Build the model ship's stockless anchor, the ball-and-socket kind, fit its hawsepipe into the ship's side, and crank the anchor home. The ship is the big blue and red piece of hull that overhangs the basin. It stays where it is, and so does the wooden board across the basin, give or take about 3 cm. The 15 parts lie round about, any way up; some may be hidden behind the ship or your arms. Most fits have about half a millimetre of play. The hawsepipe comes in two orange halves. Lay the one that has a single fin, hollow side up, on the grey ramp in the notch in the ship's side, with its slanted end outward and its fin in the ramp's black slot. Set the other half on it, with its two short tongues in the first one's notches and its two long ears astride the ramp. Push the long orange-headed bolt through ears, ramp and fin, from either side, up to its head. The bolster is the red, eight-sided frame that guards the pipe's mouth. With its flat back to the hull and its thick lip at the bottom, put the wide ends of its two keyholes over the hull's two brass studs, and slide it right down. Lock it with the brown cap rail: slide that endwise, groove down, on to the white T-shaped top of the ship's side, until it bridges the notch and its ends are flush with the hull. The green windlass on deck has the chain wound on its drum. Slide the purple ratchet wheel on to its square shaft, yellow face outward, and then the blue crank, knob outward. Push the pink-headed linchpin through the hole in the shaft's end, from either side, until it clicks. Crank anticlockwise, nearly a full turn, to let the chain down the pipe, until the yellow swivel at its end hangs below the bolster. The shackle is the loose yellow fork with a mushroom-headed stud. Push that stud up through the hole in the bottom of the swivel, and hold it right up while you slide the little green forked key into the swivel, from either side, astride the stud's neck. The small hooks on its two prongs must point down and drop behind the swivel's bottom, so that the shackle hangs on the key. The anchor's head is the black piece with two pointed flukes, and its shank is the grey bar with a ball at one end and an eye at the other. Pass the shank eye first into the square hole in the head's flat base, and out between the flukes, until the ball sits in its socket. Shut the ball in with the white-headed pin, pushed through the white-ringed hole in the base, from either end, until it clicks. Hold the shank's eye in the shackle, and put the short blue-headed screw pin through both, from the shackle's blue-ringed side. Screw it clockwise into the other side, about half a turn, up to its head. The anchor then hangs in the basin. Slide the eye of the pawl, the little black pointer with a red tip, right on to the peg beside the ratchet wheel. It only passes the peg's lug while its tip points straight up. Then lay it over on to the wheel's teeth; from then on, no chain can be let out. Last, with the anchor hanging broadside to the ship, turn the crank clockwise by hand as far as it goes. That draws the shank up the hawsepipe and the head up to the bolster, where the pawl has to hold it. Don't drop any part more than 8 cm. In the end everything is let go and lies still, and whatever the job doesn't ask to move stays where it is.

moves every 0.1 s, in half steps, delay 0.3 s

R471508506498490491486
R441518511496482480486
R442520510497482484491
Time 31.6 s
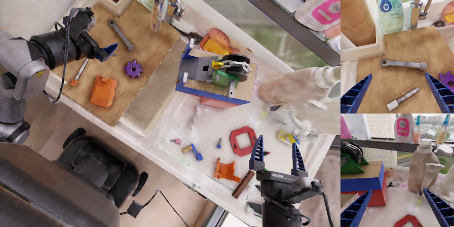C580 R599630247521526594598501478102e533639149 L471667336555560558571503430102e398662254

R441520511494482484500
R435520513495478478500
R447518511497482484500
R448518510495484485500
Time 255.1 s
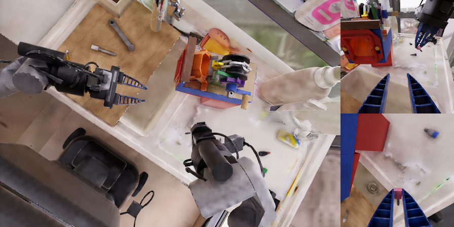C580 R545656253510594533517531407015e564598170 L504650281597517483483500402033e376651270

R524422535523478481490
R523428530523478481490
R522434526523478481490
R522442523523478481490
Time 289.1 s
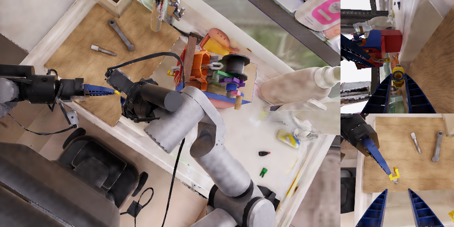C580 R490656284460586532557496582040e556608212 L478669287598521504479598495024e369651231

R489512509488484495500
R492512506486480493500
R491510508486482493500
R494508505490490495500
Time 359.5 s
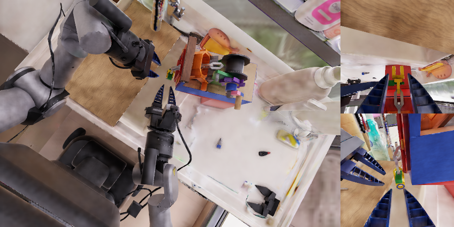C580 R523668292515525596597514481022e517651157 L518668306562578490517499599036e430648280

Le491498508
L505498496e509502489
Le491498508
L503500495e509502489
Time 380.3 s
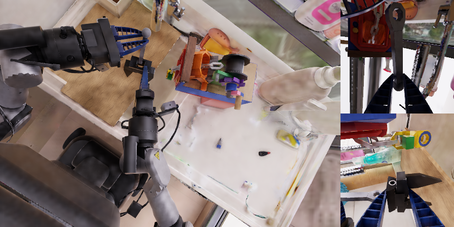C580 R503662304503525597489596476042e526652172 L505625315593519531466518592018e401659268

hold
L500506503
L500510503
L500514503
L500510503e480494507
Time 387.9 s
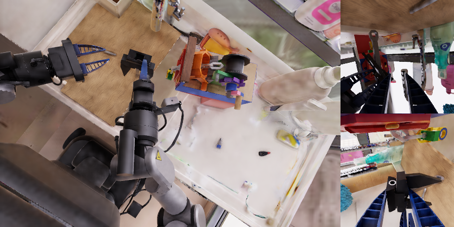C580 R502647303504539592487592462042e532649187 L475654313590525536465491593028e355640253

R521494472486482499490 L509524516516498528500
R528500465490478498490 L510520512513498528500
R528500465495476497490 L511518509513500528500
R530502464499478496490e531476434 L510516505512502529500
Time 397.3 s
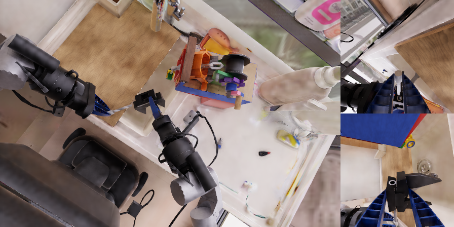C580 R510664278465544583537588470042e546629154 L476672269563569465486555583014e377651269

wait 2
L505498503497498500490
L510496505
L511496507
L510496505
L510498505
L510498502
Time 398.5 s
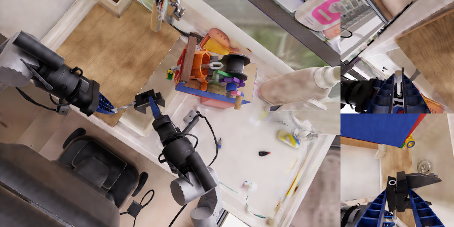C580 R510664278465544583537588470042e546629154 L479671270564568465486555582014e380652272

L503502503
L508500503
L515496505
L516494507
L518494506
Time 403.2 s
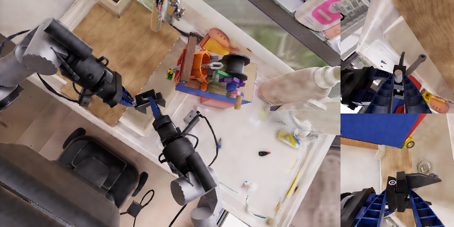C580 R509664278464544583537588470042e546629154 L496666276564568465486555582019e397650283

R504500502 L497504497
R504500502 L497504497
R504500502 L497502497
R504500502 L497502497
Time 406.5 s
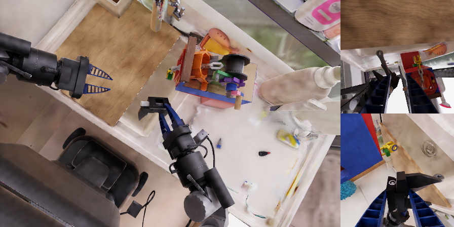C580 R518656271465539585469581450042e543624144 L477662292583556495521476595028e368648264

R513498500476506528490 L491496539532500504500
R511502501476508528490 L494494536526500506500e505502506
R504508499476510528490 L498490538526500506500e509502511
R503512497478512527490 L500488540525500505500
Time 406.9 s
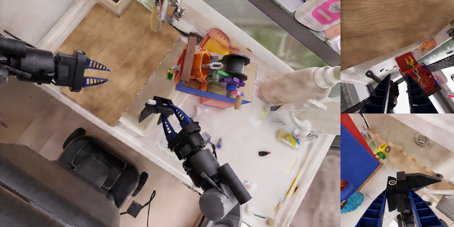C580 R521654270459545580451563439042e548620147 L475663299583555508523452585028e365647261

R497516500479516528490 L500492521515502503500
R496520501479518528490 L501496507
R491520505484520527490
R490522506485522526490
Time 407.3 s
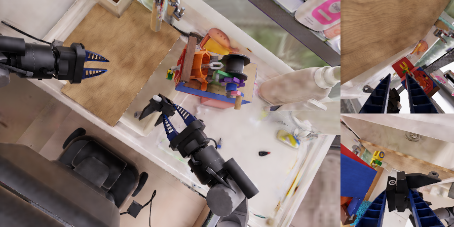C580 R522655271456548576434540437042e551618149 L474662306581556518526439575028e366647263

R482522510485522526490
R479524513486522527490
R476520518488522526490
R473520523488524526490
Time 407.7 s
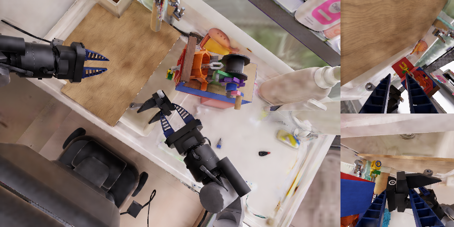C580 R522659272459548578418518446042e551618150 L474662307581556518526438574028e366647263

R466516531491524526490
R463514537492522528490
R460514545489524528490
R459510553491526526490
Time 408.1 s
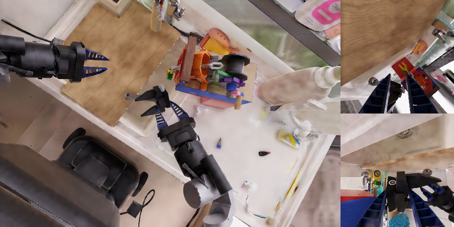C580 R519663276465549580408499460042e552619152 L474662307581556518526438574028e366647263

R457500558495522525490
R462498554495518522490
R470502544496514517490
R481500524497508508490
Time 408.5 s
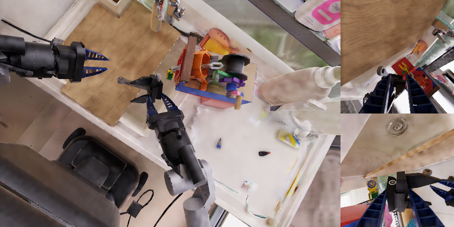C580 R511667286471548583405477481042e541638160 L474662307581556518526438574028e366647263

R484502519498506507490
R484502521498506507490
R481502521498506507490
R486500517497506505490
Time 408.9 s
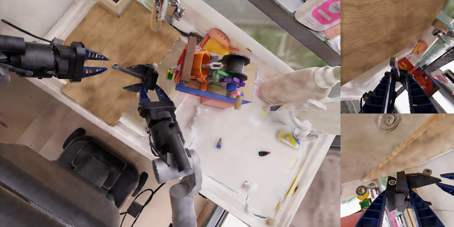C580 R507667294474548584406467490042e532648168 L474662307581556518526438574028e366647263

R488500513497504505490
R491500511498502504490
R492502509500502503490
R491502511500504503490
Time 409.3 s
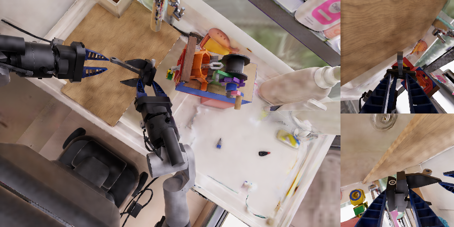C580 R505667298476548584407463495042e528651172 L474662307581556518526438574028e366647263

R491502511498504504490
R491502508
R495502504
hold
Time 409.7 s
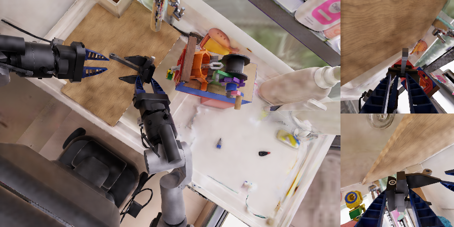C580 R503667300477548585408460498042e525653174 L474662307581556518526438574028e366647263

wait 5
L509506516507496502500
L516514534514494504500
L525516529510496502500
L525516520506498500500
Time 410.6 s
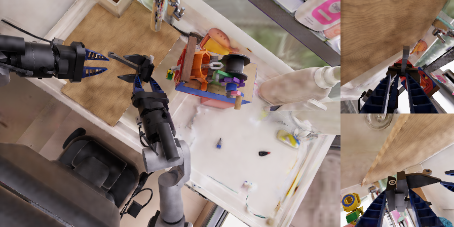C580 R503668301477549584408460498042e524653176 L474662308580556519526438574028e366647263

L518510509
L517510504
L517510504
L517510504
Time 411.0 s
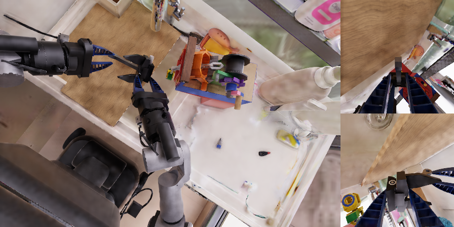C580 R503668301477549584408460498042e524653176 L478665313579556525525433570028e371649265

L510506502
L508504501
L510506502
L513508502
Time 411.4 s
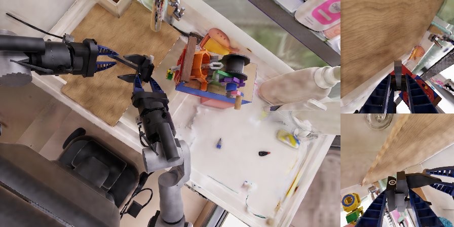C580 R503668301477549584408460498042e524653176 L481667314579556525525433570028e373651266

L511508501
L511506501
L507504502
L504500502500500500472
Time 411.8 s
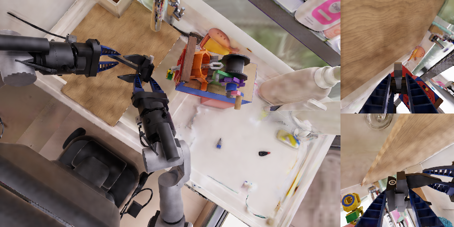C580 R503668301477549584408460498042e524653176 L483668315579556525525433570028e375651266

L502500499500500500472
L502500499500500500485
L502502499500500500490
L500502497500500500490
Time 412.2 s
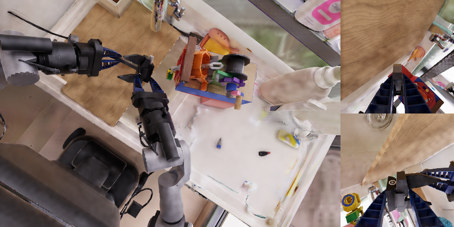C580 R503668301477549584408460498042e524653176 L484669315579556525525433570014e376652267

L500500497500500500490
L500500500
L500502500
L500502497
hold
R500500500500500500515
R500500500500500500515
R500500500500500500513
R503506497 L503496500
R503506497 L501496502
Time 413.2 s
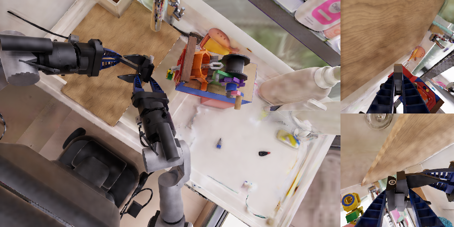C580 R503668301477548584408460498042e524653176 L484669315579556525525433570012e376652267

R503506497
R503506497
R503506497
R503506497
R503506497
R502504499
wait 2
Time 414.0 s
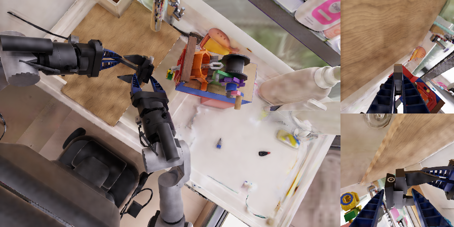C580 R502667301477548585409460498055e524653175 L484669315579556525525433570012e376652266

hold
R509488474
R514472449
R513474457
R519488455501496486475
R529498444501490473475
R533504443501488467485 L512476487502512499490
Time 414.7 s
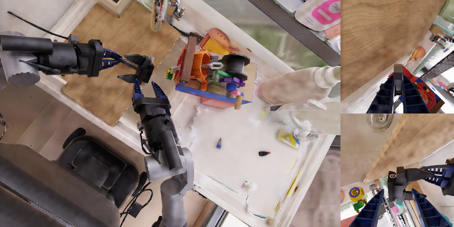C580 R504664295477548584408460498055e526651170 L484669315579556525525433570012e376652267

R532510449501486465500 L525454471503522495490
R532514451499486464500 L534454466508530488490
R535514455499486464500 L537468463508534485490
R535512457501484465500 L535480467510530484490
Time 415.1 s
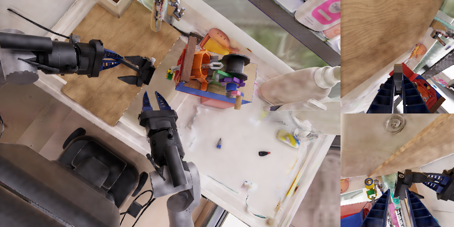C580 R509664286480551584404475493031e531647161 L485668314580556522527433569012e376651268

R536514459499484464500 L535482470513528481490
R537514460499484464500 L531486471514526480490
R538510465499484464500 L529486475516524481490
R541512465497484466500 L526488478517522480490
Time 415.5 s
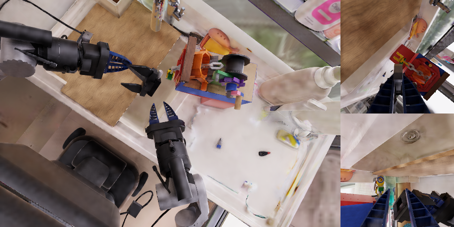C580 R517667276486556582402504480031e538636151 L494659306590544505534424555012e376649273

R542510469499482464500 L526488481520522477490
R543512471499482464500e516452479 L521494482523518481490
R545512472497484466500e514454483 L520494483523516481490
R546510474497484466500 L518494482524516482490
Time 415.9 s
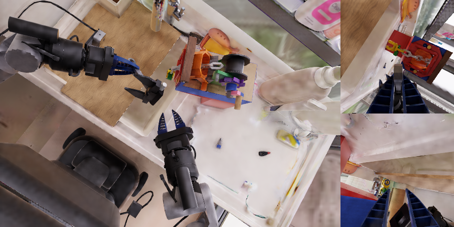C580 R524669270490559580408525470031e543627146 L499655301595531495531413539012e377649274

R547510475497482466500 L517496483527516482490
R547510478497482466500 L514498483528516484490
R547508478497484466500 L511500485527514485490
R547506478497484466500 L508500485528512484490
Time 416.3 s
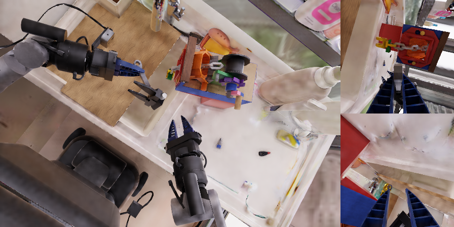C580 R534671264496562578424549457031e547615142 L503653298597518487520403514012e381652272

R546506480497482466500 L508500485530510485490
R546504480499482464500 L505502485531510487490
R546504480499482464500e501472492 L503502485532512488490
R543504479497484466500 L503504485532510488490
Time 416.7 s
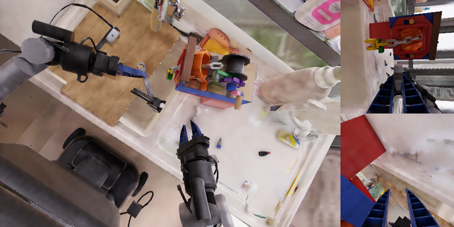C580 R543672260502564577445565448031e550606141 L505653295598510481508401490012e385654270

R543502479497484466500 L504502486532508488490e517508489
R540500479497484466500 L503504485532508491490
R540500476497484466500 L500506487533508493490
R536500477498484467500 L500506487535508494490
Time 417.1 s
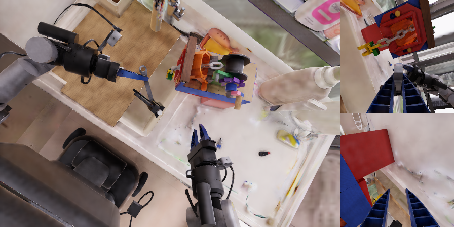C580 R552673256509563577471576442031e550599139 L506653293597507476498407464012e388656269

R535502476497484466500 L501506486535508494490
R533500474497484466500 L500504484536508496490
R532500476499486464500 L500504482536508496490
R529502475499486464500e476512475 L499504483537508497490
